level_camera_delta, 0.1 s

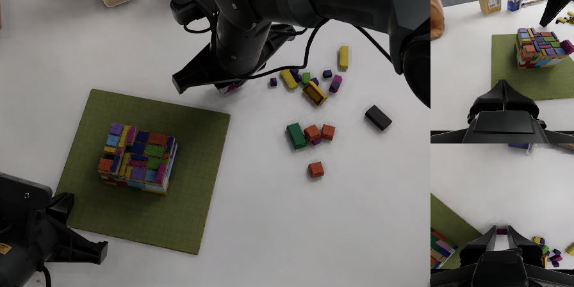R 2 669 385, -10 99 10, 87 4 49, 22. L -201 674 216, 22 68 70, 96 0 -29, 0. Camera 688, -2 92 40, 100 2 0

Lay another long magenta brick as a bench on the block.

R476491530515497511495 L499505497496500501500
